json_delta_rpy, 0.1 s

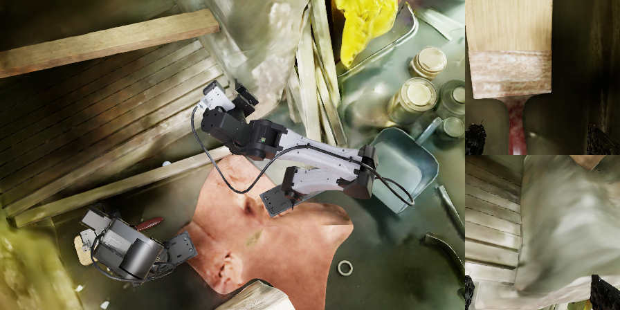R 276 -129 487, 88 -22 -43, 3 -86 51, 85. L 158 339 124, 25 21 -95, 97 -10 23, 71. Camera -135 56 1498, 24 -12 -96, -45 -90 0

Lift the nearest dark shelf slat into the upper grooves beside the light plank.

{"right": {"position": {"x": -1.1, "y": 10.7, "z": -10.1}, "rotation": {"roll": -2.1, "pitch": -1.5, "yaw": 2.2}, "grip": 0.89}, "left": {"position": {"x": 4.1, "y": 7.5, "z": 9.1}, "rotation": {"roll": 0.1, "pitch": -3.6, "yaw": 0.1}, "grip": 0.77}}
